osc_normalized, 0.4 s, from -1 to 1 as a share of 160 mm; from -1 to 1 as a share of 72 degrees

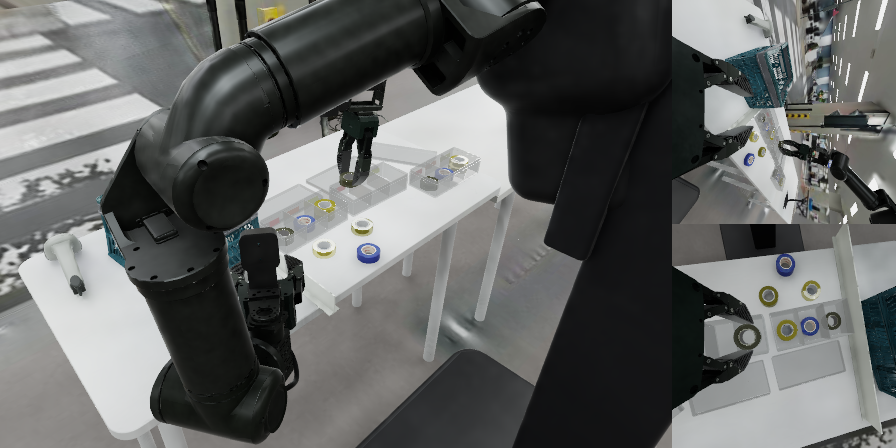R 473 -114 82, 4 17 -98, 98 -21 0, 53. L 253 311 174, 79 -55 -26, -57 -82 1, 61. Camera -291 667 709, 59 -56 -58, -69 -72 0

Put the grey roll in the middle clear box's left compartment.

[-0.001, -0.001, -0.045, 0.000, 0.000, -0.002, 0.19, 0.000, 0.000, 0.000, 0.000, 0.000, 0.000, -0.23]
